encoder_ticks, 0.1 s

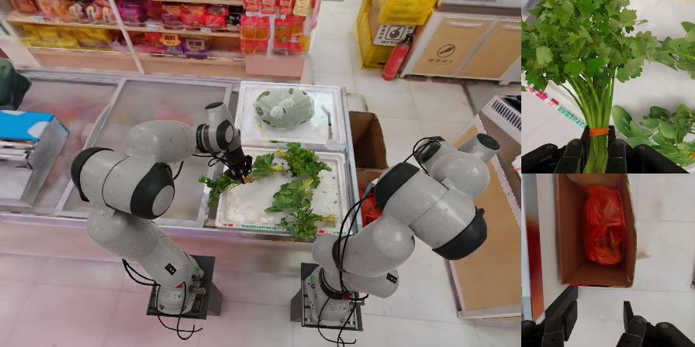R joints -26 -2 -22 -133 -1 131 -47, 335 -670 229, 0 0 -100, 0 -100 0, 54. L joints -38 -3 17 -140 -26 122 -52, 361 68 206, -31 -30 -90, 73 -68 -3, 22. Camera -200 -21 1226, 50 2 -86, 7 -100 2
1755,2030,1797,530,2036,3542,1508,54,1621,2011,2239,459,1748,3437,1457,22

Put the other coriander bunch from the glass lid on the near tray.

1755,2030,1797,530,2036,3542,1508,54,1591,2000,2204,405,1731,3524,1423,22
